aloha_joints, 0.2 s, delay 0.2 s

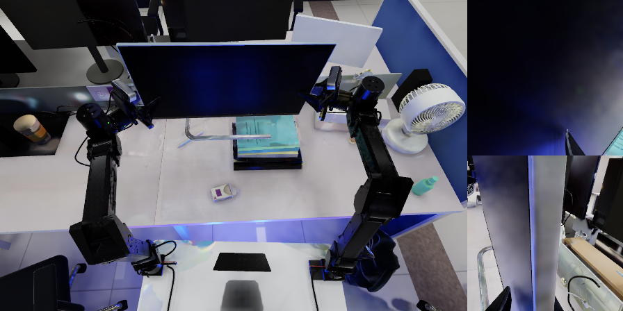R joints -6 104 92 18 -78 -3, 468 -181 381, 31 95 1, 94 -31 13, 21. L joints 18 80 69 18 58 3, 422 285 398, 77 -64 4, -63 -77 -14, 46. Camera -129 20 957, 52 2 -85, 3 -100 -1
[0.311, 1.389, 1.203, 0.318, 1.011, 0.058, 0.52, -0.113, 1.815, 1.612, 0.317, -1.355, -0.054, 0.24]

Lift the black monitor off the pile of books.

[0.500, 1.417, 1.201, 0.351, 1.160, 0.069, 0.01, 0.042, 1.752, 1.540, 0.390, -1.171, -0.039, 0.00]
